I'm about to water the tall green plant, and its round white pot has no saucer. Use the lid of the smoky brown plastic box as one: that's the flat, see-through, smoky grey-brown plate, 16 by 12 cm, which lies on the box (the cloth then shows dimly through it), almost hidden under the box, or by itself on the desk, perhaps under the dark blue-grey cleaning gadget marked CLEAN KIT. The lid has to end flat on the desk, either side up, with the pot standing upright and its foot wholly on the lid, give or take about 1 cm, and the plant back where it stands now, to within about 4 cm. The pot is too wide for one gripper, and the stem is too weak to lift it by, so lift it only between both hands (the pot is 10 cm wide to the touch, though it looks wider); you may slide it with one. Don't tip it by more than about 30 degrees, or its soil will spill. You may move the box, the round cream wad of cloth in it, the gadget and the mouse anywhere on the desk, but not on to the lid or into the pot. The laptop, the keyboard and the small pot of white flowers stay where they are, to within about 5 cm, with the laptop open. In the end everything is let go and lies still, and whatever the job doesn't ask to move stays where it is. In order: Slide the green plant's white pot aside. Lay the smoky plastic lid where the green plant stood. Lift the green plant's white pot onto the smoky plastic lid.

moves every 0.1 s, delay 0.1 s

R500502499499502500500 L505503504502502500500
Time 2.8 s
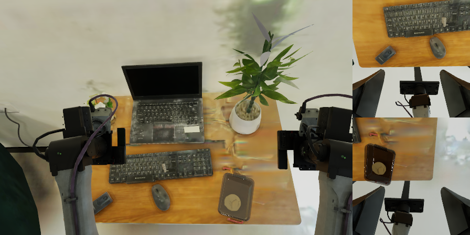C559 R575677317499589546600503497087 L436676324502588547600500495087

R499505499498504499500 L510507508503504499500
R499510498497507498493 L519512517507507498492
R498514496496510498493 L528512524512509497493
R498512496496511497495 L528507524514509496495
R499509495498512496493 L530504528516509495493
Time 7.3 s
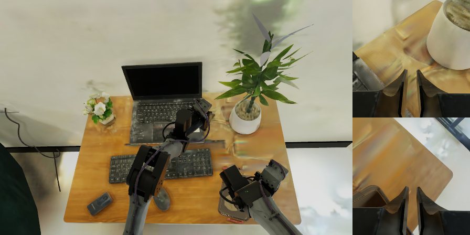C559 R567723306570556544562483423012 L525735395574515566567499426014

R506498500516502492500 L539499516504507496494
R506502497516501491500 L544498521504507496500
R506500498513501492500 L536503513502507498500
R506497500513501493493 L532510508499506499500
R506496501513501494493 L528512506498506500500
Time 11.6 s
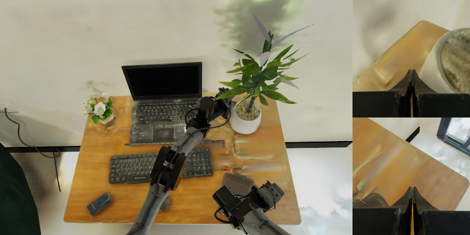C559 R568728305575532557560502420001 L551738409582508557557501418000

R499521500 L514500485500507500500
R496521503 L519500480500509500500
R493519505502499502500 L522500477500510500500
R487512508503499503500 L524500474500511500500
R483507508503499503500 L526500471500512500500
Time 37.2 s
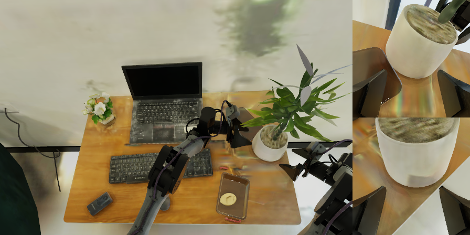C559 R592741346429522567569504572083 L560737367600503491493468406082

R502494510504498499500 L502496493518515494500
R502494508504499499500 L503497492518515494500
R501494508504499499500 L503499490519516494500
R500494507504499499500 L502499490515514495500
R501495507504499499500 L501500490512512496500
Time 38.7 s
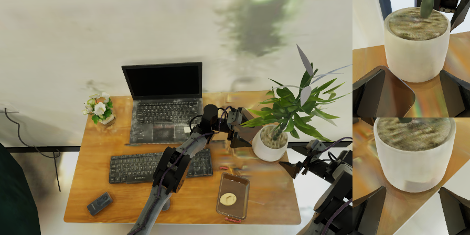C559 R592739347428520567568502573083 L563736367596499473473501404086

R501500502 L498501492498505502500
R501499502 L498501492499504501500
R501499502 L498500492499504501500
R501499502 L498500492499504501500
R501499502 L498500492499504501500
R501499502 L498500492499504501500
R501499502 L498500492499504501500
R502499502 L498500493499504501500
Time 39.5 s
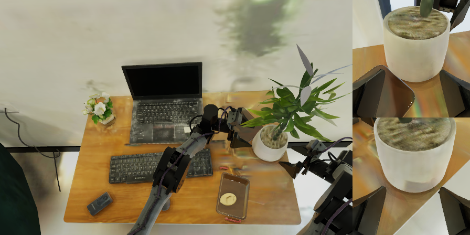C559 R592739347428520567568502573083 L563736366596499472472501404086

R502499501 L498500494498503501500
R502500501 L498500496498502501500
L499500497
L499500498
L499500498
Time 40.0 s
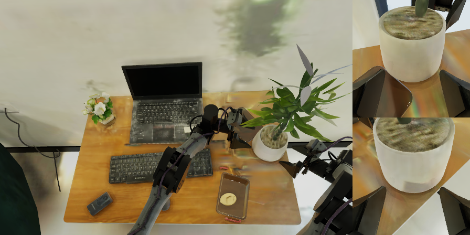C559 R593739348428520567568501573083 L562736365595499470470501405086

L499500498
L499500498
L499500498
L499500498
L499500498
R499499501 L501500498
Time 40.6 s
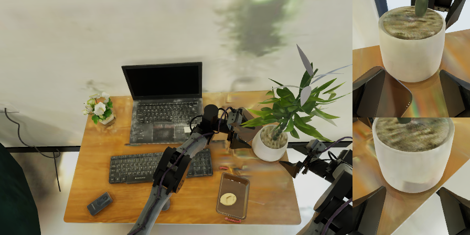C559 R593739348428520567568500573083 L562736365595499470470501405086

R497499503 L502500498
R495498507499499500500 L506500498499499501500
R493498510 L509500498499498501500
R493498509 L509499499499497501500
R495497509 L508498501499496500500
R496497508499500500500 L508498504500495500500
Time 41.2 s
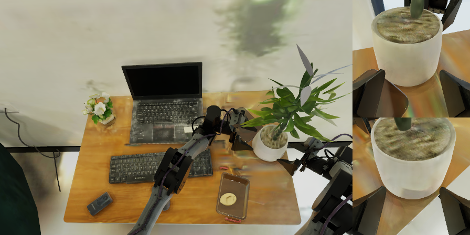C559 R591739351427519565567499575083 L565737362595500468468499405086

R496498508 L507498507500494500500
R495498507 L507498507500494500500
R496498506 L507498507500494500500
R496498506499500500500 L507498507500494500500
R497499503 L506498507500494500500
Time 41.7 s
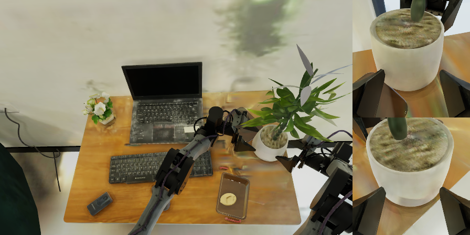C559 R589738354426519565566500575083 L567737362595500470470499405086

R498500502 L504498507500495500500
L502497507500495500500
L502498507500495500500
L501498507500496500500
L501497507500496500500
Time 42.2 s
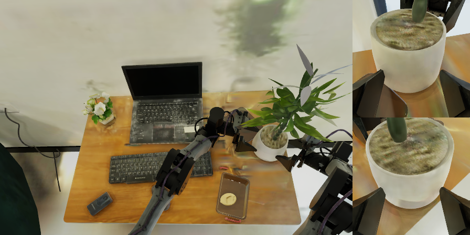C559 R589738354426519564566501575083 L567737362596500471471499404086

L502496507500496500500
L502496507500496500500
L501496507500496500500
L502496507500496500500
R499501498 L502496507500496500500
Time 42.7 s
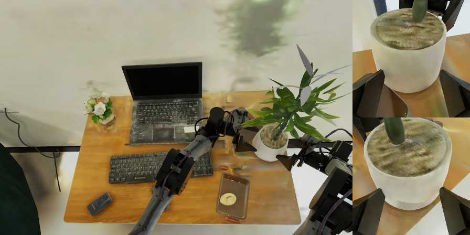C559 R589738355426519565566501575083 L567737362596500471471499404086

R499501498 L501496507500496500500
L501496507501496500500
L502496507501496500500
L502496507501496500500
L502496507501496500500
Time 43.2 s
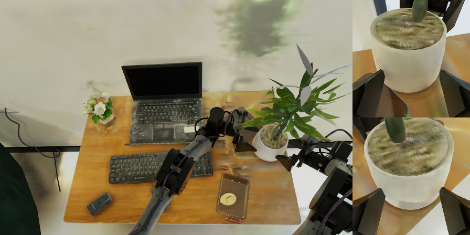C559 R589739354426519565566502575083 L567738362596500471471498404086

L502495507501496499500
R500498500 L502495507501496499500
R501497500 L502495507501496499500
R501497500 L502495507501496499500
R501497500 L502495507501496499500
R501496500 L502495507501496499500
R501496501 L502495507501496499500
R501496501 L502495507501496499500
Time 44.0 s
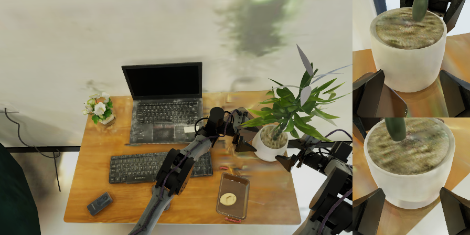C559 R589739354426520565566502575083 L567738362596500471471498404086

R501496501 L501495506501497499500
R501496501 L501495505
R501496501 L501495503
R501496500 L500495503
R501496500 L500495503
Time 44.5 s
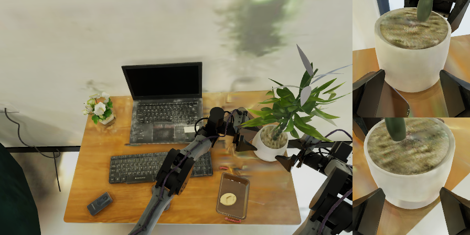C559 R589739354426520565566502575083 L568738363596500473473498404086

R500497502 L502495502
R499497503 L504495501501498499500
R495497506501499499500 L508495498
R491497507 L513495494
R488495508501497500500 L518494485501501499500
R487493507501496501500 L521494479501503499500
R487490507502496502500 L521494476501505499500
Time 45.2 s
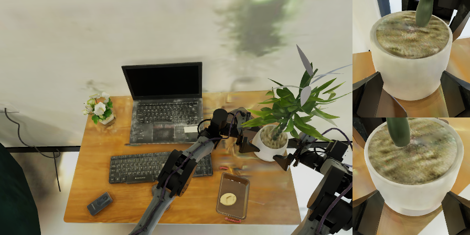C559 R585740355425520563565502576083 L572738361597501475475498403086

R484489507502495504500 L522494471501508499500
R483488507503494504500 L522493468501509499500
R482488506503494504500 L522493466501510499500
R482488505503494504495 L521493466501511499495
R482488505503494504495 L521493467501510499495
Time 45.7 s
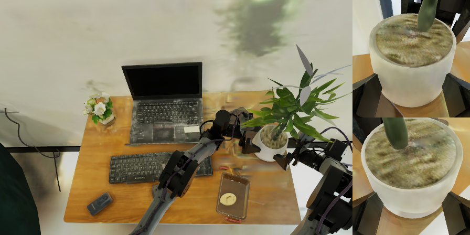C559 R585740356425521563565502576084 L573738361597501477477498403087

R482488505502494505495 L521493467501510499495
R482489505502494505508 L521493467501510499508
R482488505502494505500 L521493467501510499500
R482488505502494505500 L521493467501510499500
R482488505502494505500 L521493467501510499500
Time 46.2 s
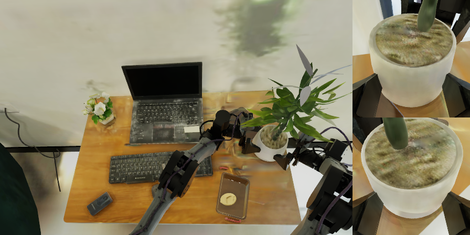C559 R585740356425521563565502576084 L573738361597501477477498403087

R482488505503494505500 L521493467501510499500
R482488505503494505500 L521492467501510499500
R482483505504493505500 L521487467503510498500
R482479506505493505500 L522482468504510497500
R482473508507492505500 L523475469505510496500
R483466509509492504500 L524467470506510495500
R484460511509492504500 L525462471507510494500
R485455513509491505500 L527456473507510494500
R486450515509491505500 L528451474507509494500
R486448515510491504500 L528449474507509494500
R484453511509491505500 L526455470506510495500
R483456509509491505500 L525458468506511495500
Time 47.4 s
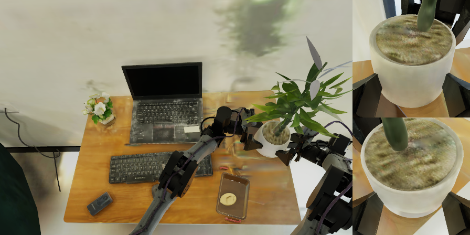C559 R586735359425521562564503577084 L575733363598500479479499402087

R482460508510491505500 L524462467506511495500
R481463507510491505500 L523465466506511495500
R480466506510492505500 L523468466506511495500
R480466507510492506500 L522468466506511495500
R480466507511492506500 L522468466506511495500
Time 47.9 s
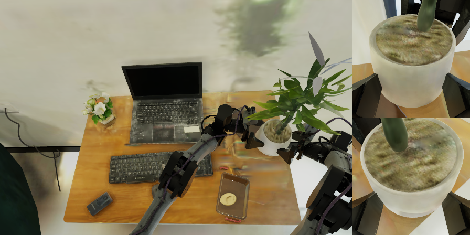C559 R587733359425522562564503577084 L575731364598500479479499402087

R479466506510492506500 L522468466506511495500
R479466506510492506500 L522468466506511495500
R479466506510492506500 L522468466506511495500
R477467509510491507500 L520468469506510495500
R475468512510490507500 L518468473506509495500
R470468519510488507500 L513468481506507495500
R466469526510486507500 L507467490506505495500
R460470534510484507500 L501467499506503495500
R457472537509483510500 L498467504506502495500
R455474535509482511500 L498469503506502495500
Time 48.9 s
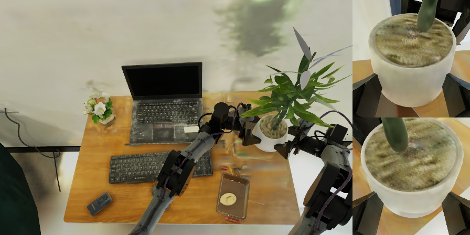C559 R584732365423525558560501580084 L572730369599500484484500401087

R455475534508482511500 L498469503506502496500
R454476532507482511500 L499470502506502496500
R454476530507483511500 L499470501506502496500
R454476527507484511500 L501469499507503496500
R455476524507484511500 L503469496507504496500
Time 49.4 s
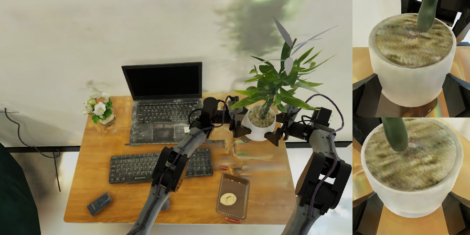C559 R575732378417524549551501586084 L563730380600500495495500400087

R458477520507485511500 L506469493507504496500
R460477517507486512500 L508469490507505496500
R463477512507487512500 L512469487507507496500
R464477511506487512500 L513469485507507496500
R464477511506487512500 L513469485507507496500
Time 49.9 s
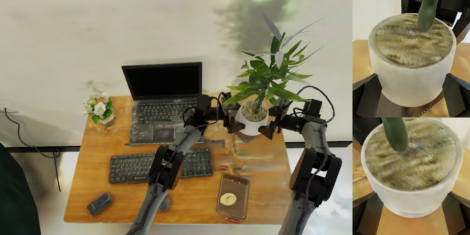C559 R570732384414524545546501589083 L557730386600500501501500400087

R464477509506487511500 L514469484507507496500
R467477505507488511500 L517469481507509496500
R467477505507488511500 L517469480507509496500
R466477505506488512500 L516468481507509496500
R466477506507488511500 L516469481507509496500
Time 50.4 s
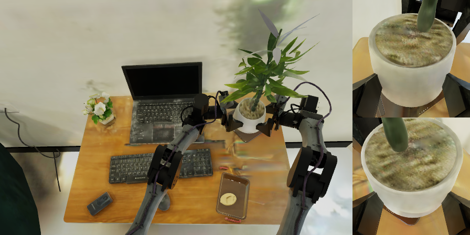C559 R568732387413524542544501590083 L555730388600501504504500400087

R466477504507489512500 L516469480507509496500
R468477502507489512500 L518469478507510496500
R469477501507489512500 L519469477507510496500
R469477501507489512500 L519469477507510496500
R469477501507490511500 L519469477507510496500
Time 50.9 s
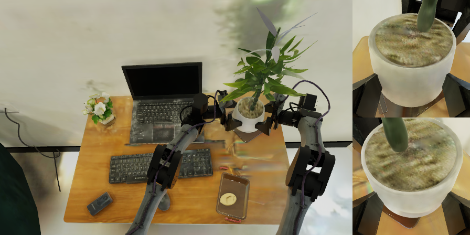C559 R567732388412524541543501590083 L554730389600501506506499400087

R469477501507490511500 L519469477507510496500
R469477501507490512500 L519469477507510496500
R469477501507490512500 L519468477507510496500
R469478500507490511500 L519470477507510496500
R469479500507489511500 L519471476508511496500
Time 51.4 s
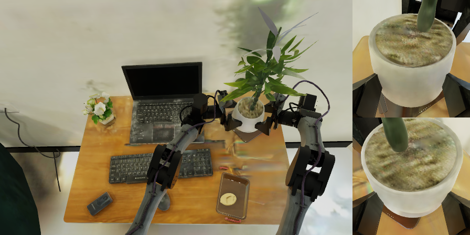C559 R567732388412524541543502590083 L554730389600501506506499400087

R468482498507489511500 L518475475508511496500
R467485498507489511500 L517480475508510496500
R466489497508489510500 L515485474508510496500
R464493495507490511500 L514490473507511496500
R464494495506490511500 L513492473506511496500
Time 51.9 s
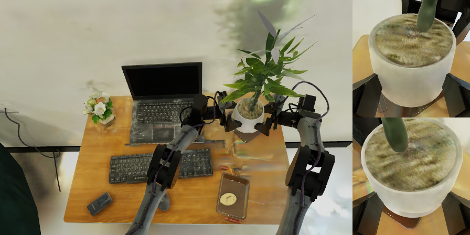C559 R566734387412524541543502590083 L554733389600501506506499400087

R465488497507490510500 L514487475507510496500
R467481500508490508500 L516481476508510495500
R468483498505491507500 L516484476506510496500
R468485497504491507500 L516487475505511497500
R469487497503491506500 L516490475504511498500
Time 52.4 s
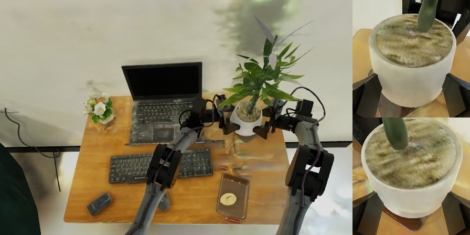C559 R565738387411521541542502591083 L553736388600501506506498400087

R469489497502491506500 L516493474503511498500
R469489497502492506500 L516493474503511498500
R469491497502492505500 L516495474502511499500
R470493497502492505500 L516498474501511499500
R469493496501492505500 L516498474501511499500
R469493496501492505500 L516498474501511499500
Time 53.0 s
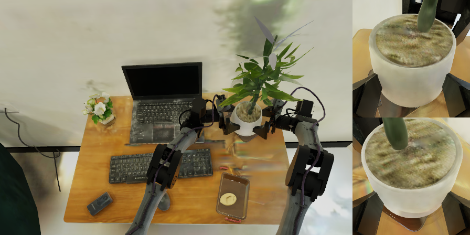C559 R565738387411521541542502591083 L553736388600501506506499400087

R469493496501492505500 L516498474501511499500
R469493496501492505500 L516498474501511499500
R469493496501492505500 L516498474501511499500
R469493496501492505500 L516498474501511499500
R469493496501492506500 L516498474501511499500
R469493496501492506500 L516498474501511499500
R470493496501492505514 L515498475501510499514
R471493496501492505500 L514498475501510499500
R475494497501493504500 L510498480501509499500
R482494497501495504500 L505498485501507500500
R490495498501497503500 L497498493501505500500
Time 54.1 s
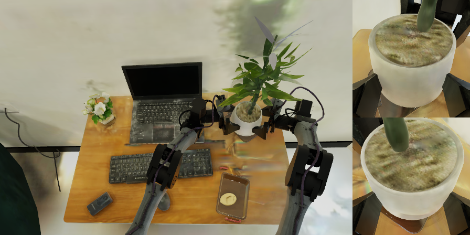C559 R565738387411521541542501591087 L553736388600500506506499400087

R497496499501499501500 L489498501501502500500
R504495497501500501500 L482497503500501500500
R511496495501501500500 L474496505500499500500
R519494491501502500500 L468490501500498500500
R525492487501503501500 L464476499503497499500
R534489481500506500500 L461455498506492499500
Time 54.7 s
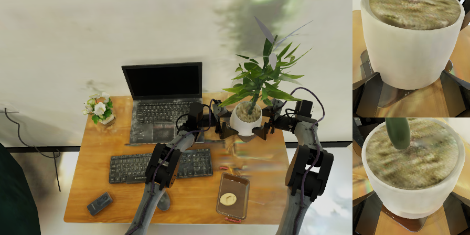C559 R566739386411522541542502591087 L546745386599505509509491401087

R538485478499508498500 L460446498506488499500
R538480474497511495500 L459445499505483501500
R538475473496514492500 L459446502506480502500
R528478480497511493500 L468456506506483502500
R528478481496514492500 L468460503505482504500
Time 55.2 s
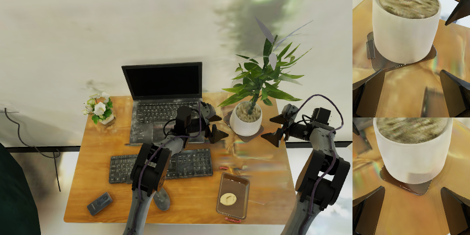C559 R579735375419528551554506584087 L533735379596511524525486404087

R529482478495517491500 L465465498503481506500
R524487480494515493500 L469472496502484505500
R526480480496517492500 L468467495502484507500
R524477478497518491500 L465467493501482508500
R518482476496516493500 L467475491499484508500
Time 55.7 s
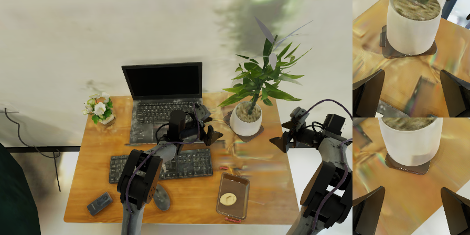C559 R585730367429538560567507574087 L525729375590519540542487410087

R520478476497518492500 L466472489499484509500
R522477475498520492500 L465472487499483511500
R519484477497518494500 L468480486498486510500
R521480477498520494500 L467478484498486512500
R521481479499520494500 L468479484498486512500
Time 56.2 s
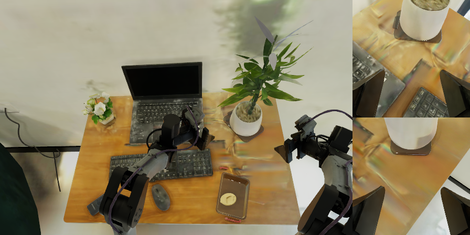C559 R588724354445547569580506559087 L514721368578531555560488421087

R519484478499519495500 L469485482497487513500
R519483483500517495500 L473484482498489512500
R519485488501515496500 L477487484498491511500
R517489489501514497500 L479490484498493510500
R516491491501512497500 L482491486498494508500
